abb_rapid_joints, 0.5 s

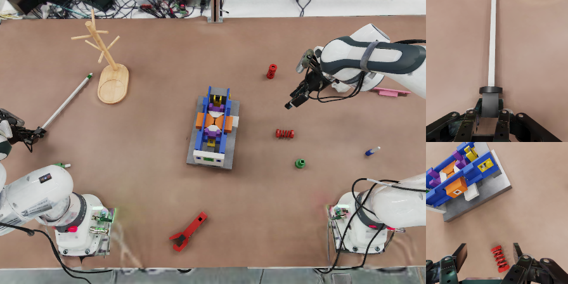R joints 17 -8 5 -146 44 134 -68, 386 -272 188, -12 47 -87, 83 -44 -35, 70. L joints 32 14 11 -148 -76 150 144, 326 782 23, 40 -23 -89, -49 -87 0, 24. Camera -86 22 1039, 34 0 -94, -1 -100 0
T_ROB_R: MoveAbsJ [16.9,-7.8,4.6,-145.9,43.6,134.2,-68.4], vmax, fine, tool0;
T_ROB_R: g_MoveTo 69.9;
T_ROB_L: MoveAbsJ [31.9,13.7,11.5,-148.4,-76.4,150.1,144.0], vmax, fine, tool0;
T_ROB_L: g_MoveTo 24.3;

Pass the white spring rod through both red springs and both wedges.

T_ROB_R: MoveAbsJ [23.1,-11.3,12.3,-161.0,37.5,156.3,-82.8], vmax, fine, tool0;
T_ROB_R: g_MoveTo 70.3;
T_ROB_L: g_MoveTo 0.2;
